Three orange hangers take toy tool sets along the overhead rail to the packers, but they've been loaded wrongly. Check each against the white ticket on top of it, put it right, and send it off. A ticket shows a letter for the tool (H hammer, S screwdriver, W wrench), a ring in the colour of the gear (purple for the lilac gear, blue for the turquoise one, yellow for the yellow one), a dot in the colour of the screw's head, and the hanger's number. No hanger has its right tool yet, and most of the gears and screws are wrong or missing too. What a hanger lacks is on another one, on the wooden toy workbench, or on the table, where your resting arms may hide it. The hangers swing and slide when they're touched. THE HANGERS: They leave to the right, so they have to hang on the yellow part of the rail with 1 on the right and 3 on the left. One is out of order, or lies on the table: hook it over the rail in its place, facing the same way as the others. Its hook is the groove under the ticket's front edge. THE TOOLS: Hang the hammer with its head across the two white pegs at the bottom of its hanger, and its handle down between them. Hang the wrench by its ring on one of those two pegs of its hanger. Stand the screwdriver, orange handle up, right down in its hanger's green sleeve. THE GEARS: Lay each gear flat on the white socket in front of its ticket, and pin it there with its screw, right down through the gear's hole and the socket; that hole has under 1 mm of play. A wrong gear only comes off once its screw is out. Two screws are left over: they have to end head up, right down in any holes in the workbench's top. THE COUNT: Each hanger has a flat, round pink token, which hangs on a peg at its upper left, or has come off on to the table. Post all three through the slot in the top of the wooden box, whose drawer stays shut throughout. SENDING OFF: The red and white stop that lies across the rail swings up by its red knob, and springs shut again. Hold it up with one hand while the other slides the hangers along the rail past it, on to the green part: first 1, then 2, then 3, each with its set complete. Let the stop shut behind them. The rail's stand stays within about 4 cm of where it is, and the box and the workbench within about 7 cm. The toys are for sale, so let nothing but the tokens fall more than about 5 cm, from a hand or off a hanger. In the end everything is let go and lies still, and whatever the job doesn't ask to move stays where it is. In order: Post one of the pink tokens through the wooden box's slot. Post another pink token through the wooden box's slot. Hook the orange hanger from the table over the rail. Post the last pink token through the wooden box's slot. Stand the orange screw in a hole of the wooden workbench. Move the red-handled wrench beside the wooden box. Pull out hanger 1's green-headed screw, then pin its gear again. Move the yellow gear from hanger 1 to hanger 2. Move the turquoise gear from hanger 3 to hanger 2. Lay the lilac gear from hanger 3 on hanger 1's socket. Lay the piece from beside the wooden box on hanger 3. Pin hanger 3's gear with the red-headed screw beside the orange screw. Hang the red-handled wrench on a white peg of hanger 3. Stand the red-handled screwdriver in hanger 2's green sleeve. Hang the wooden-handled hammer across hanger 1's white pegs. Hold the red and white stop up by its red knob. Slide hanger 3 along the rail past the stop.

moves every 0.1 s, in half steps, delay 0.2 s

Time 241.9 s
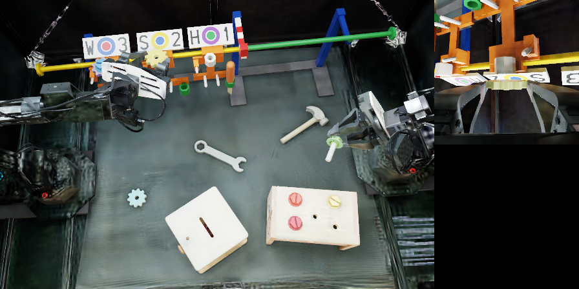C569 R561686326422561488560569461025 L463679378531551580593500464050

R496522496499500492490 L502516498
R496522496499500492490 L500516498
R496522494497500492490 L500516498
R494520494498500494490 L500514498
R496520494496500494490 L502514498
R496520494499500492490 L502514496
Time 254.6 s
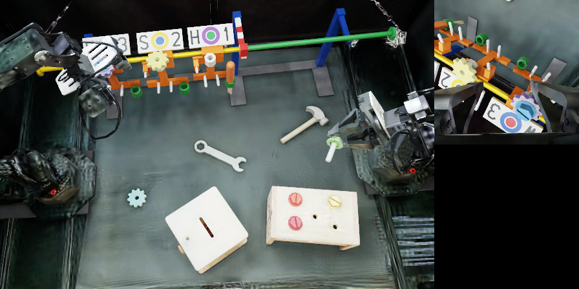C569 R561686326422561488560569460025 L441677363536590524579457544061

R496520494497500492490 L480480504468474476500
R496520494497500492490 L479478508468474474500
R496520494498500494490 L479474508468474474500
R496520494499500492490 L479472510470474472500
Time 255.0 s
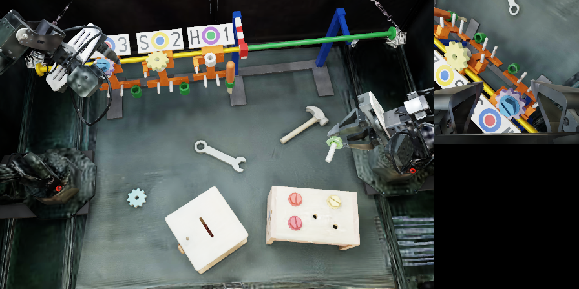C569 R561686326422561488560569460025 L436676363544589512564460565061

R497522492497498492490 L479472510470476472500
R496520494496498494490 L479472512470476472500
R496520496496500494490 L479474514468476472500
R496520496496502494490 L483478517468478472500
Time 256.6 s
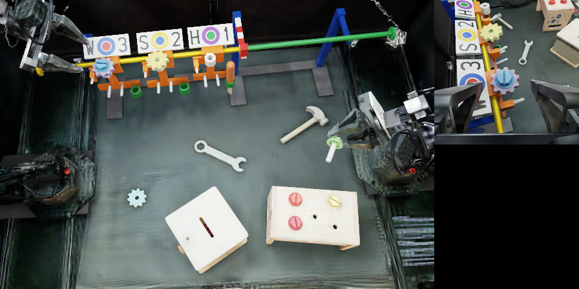C569 R561686327422561488560569460025 L425671371580559494512494599061

R497522492499498492490 L508506507497496492500
R497518492498498494490 L508502505499498492500
R497520492496498494490 L504498504
R497522492497500492490 L504496504
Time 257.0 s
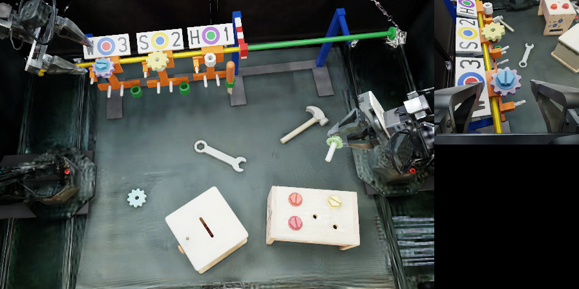C569 R561686327422561489560569460025 L426673371582557494510497599061

R496520494497500492490 L502494504
R496522494497500492490 L502494504
R497520492496500494490 L502494504
R496520496498500494490 L504496504
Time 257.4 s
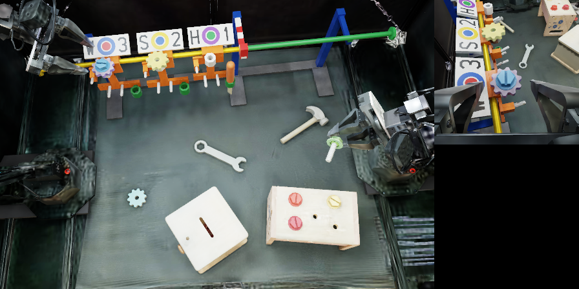C569 R561686326422561488560569460025 L426673371582557494510497599061

R496520494498500494490 L504494504
R497520492499498492490 L502494504
R497522492497498492490 L502494504
R497522492497498492490 L502494504
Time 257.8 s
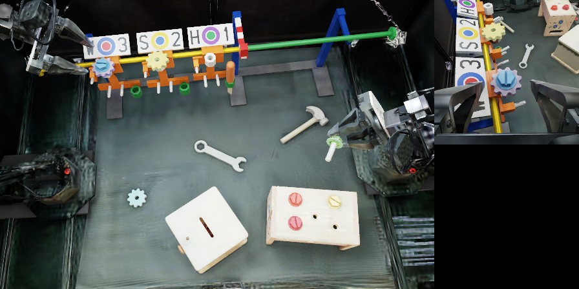C569 R561686327422561489560569460025 L426673371582557494510497599061

R494520494496500494490 L502494504
R496522496499500492490 L502496504
R496520494499500492490 L502496504
R496522494499500492490
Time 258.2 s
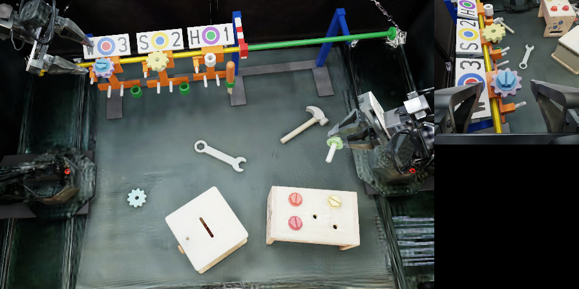C569 R561686326422561488560569460025 L427673372583556494510496599061

R497518492496500494490
R497522492497498492490
R497520492497500492490
R496520494497500492490
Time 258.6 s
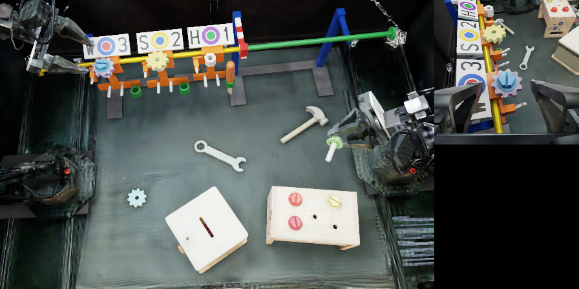C569 R561686326422561488560569461025 L427673372583555494510496599061

R496522494499500492490
R496522494499498492490
R496522494499498492490
R496520494496500494490
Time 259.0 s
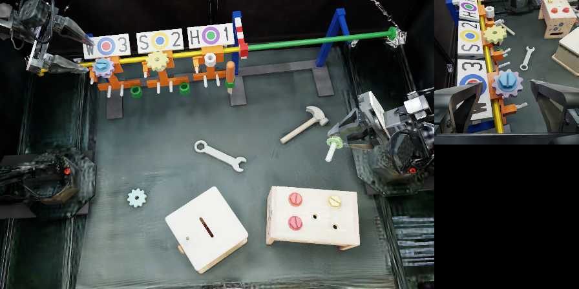C569 R561686326422561488560569461025 L427673372583555494510496599061

R496522494497500492490
R496520494496500494490
R496520494496500494490 L508508497500500500474
R496522494497500492490 L516514497500502500474
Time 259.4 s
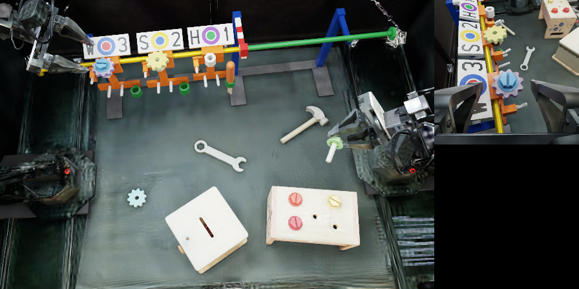C569 R561686326422561488560569461025 L427673372583555494510496599061

R496522496499500492490 L521516494500502500485
R496520496499500492490 L521512492
R496522496499500492490 L519510493
R496520496498500494490 L517508493
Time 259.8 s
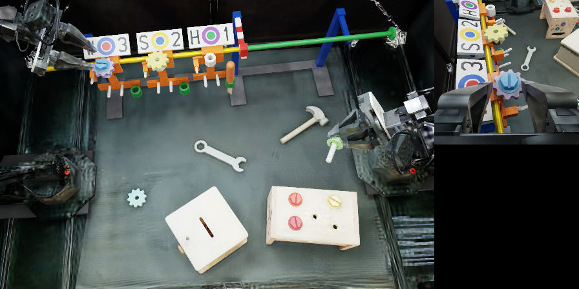C569 R561686326422561488560569461025 L429675372583555494509496600036

R496522494497500492490 L517508493
R494520496496500494490 L519508493
R496520494499500492490 L519508491
R496520496499502492490 L513504491
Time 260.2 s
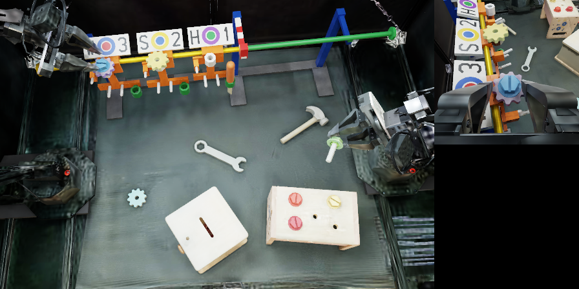C569 R561686326422561487561569461025 L431677372583555495509496600036

R496522494497500492490 L509500491
R497522492497498492490 L505498492
R496522494497500492490 L505498492
R496520496498500494490 L502498494
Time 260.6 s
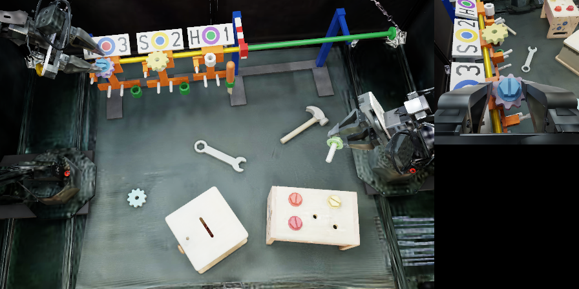C569 R561686326422561488560569461025 L432678372583555495509496599036

R496520496498500494490 L505498492
R496520494496500494490 L504498494
R496520494497500492490 L504498494
R496522494497500492490 L505498492
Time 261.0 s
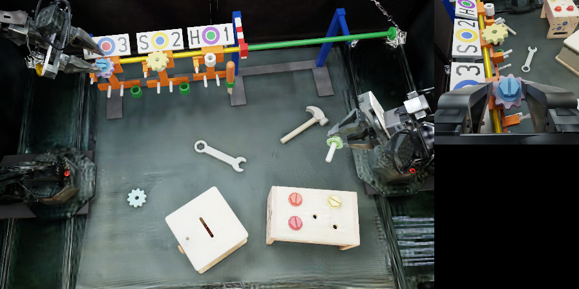C569 R561686327422561488560569461025 L432678372583555495509496599036

R496522494499500492490 L505498492
R496522494499500492490 L504496494
R496520494499500492490 L505498492
R497522492497498492490 L505498492
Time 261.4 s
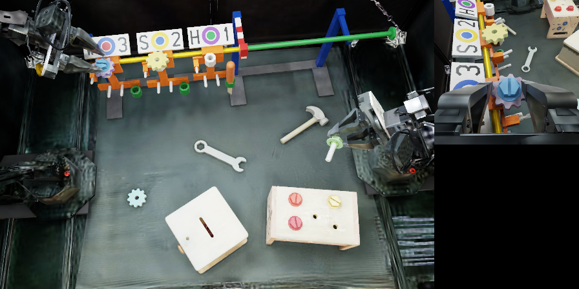C569 R561686327422561489560569460025 L432678372583555495509496599036

R497520492496498494490 L504498494
R496520494496500494490 L504498494
R496520494497500492490 L502498494
R496522494497500492490 L504498494
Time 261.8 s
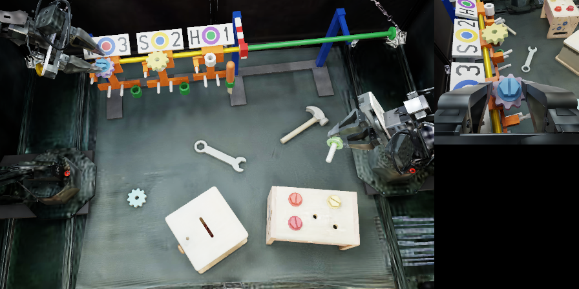C569 R561686326422561488560569461025 L432678372583555495509496599036

R496522494497500492490 L505498492
R496522496499500492490 L504498494
R496520496499500492490 L505498492
R496522494499500492490 L502498494
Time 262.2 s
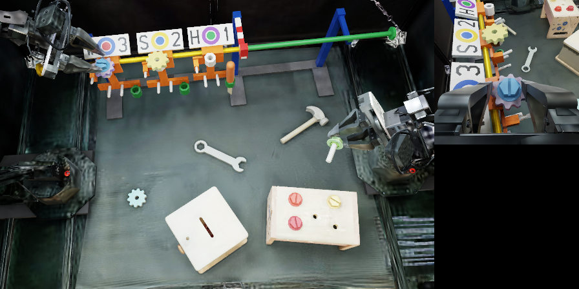C569 R561686326422561488560569461025 L432678372583555495509496599036

R496522496499500492490 L505498492
R496522494499500492490 L505498492
R497520492496500494490 L504498494
R497520492496498494490 L502498494
R497522492497498492490 L505498492
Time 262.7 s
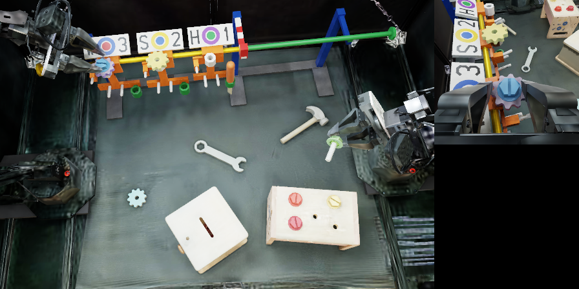C569 R561686327422561489560569460025 L432678372583555495509496599036

R496522494497500492490 L505498492
R496520496498502494490 L507498490
R496520494497500492490 L507498488
R497522492497498492490 L509496489
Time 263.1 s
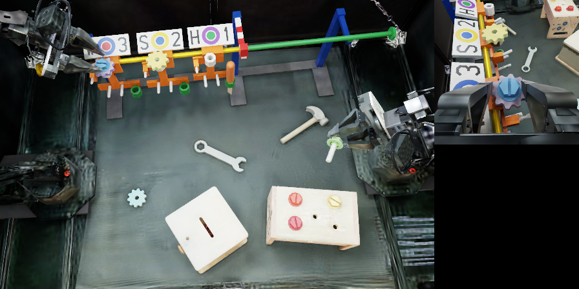C569 R561686327422561489560569460025 L432678372583555495509496599036

R496522494497500492490 L507498490
R496522496499502492490 L505498492
R496520494498500494490 L505500492
R497520492498498494490 L504498494
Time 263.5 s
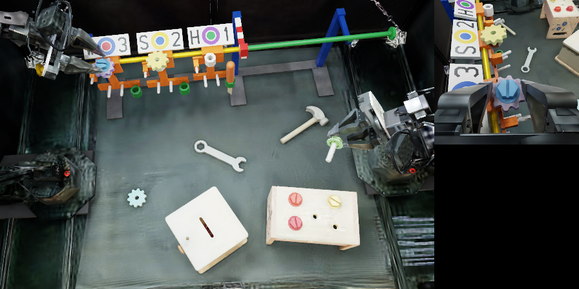C569 R561686327422561489560569460025 L433677371583555495509496599036

R497522492497498492490 L505496492
R496522494497500492490 L505498492
R496520494497500492490 L505498492
R496522494497500492490 L505498492
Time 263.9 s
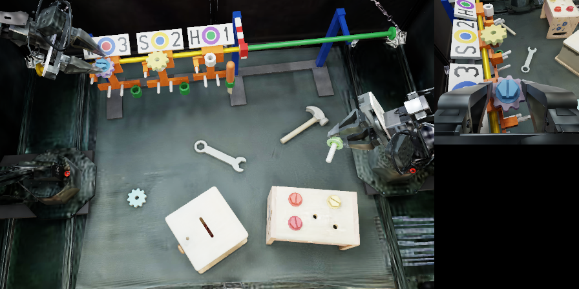C569 R561686326422561488560569461025 L433677371583555495509496599036

R496522494497500492490 L505498492
R496520494498500494490 L505498492
R496520496498500494490 L504498494
R496522494499500492490 L504500494
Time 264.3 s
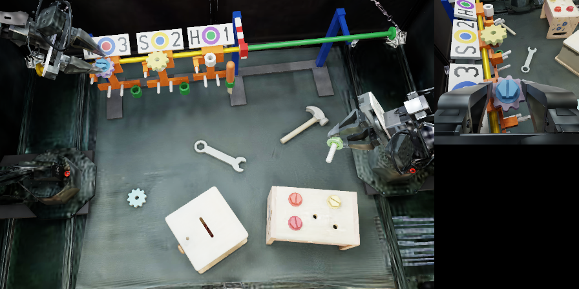C569 R561686326422561488560569460025 L433677371583555495509496599036

R496522494497500492490 L505498492
R497522492497498492490 L504498494
R497522492497498492490 L502498494
R496520494497500492490 L505498492
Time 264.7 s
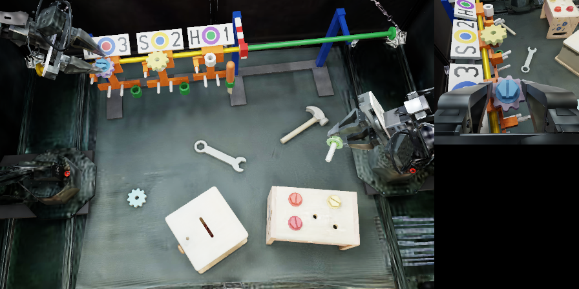C569 R561686326422561488560569461025 L433677371583555495509496599036

R496522496499500492490 L505500492
R496520494498500494490 L505498492
R496520496498500494490 L505498492
R496522494497500492490 L505498492
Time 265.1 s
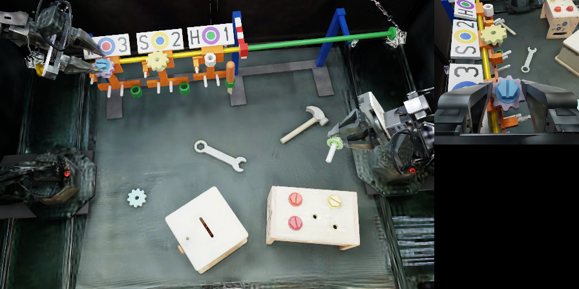C569 R561686327422561488560569460025 L433677371583555495509496599036

R497520492497500492490 L505498492
R496522494499500492490 L504498494
R496520494498500494490 L504498494
R497522492497498492490 L505498492
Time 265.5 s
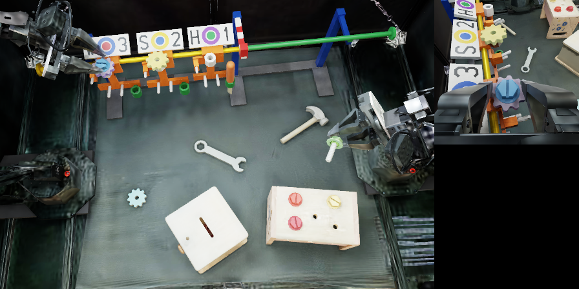C569 R561686327422561489560569460025 L433677371583555495509496599036

R497524492497498492490 L505498492
R496522494497500492490 L504498494
R496522496499500492490 L504498494500502500463
R496522496499500492490 L505498492500502500463
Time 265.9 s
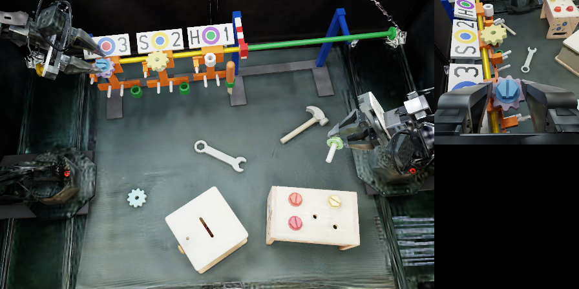C569 R561686326422561488560569461025 L433677371583555495509496599036

R496522494497500492490 L504498494500502500475
R496522496497500492490 L504498494500502500475
R496522494497500492490 L504498494500502500475
R496522496499500492490 L504498494
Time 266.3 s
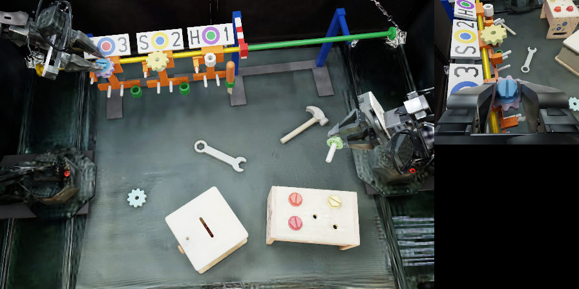C569 R561686326422561487561569461025 L433677371583555495509496599025

R496520494498500494490 L505498492
R496520494496500494490 L504498494
R497522490497498492490 L505498492
R497522492497500492490 L502498494
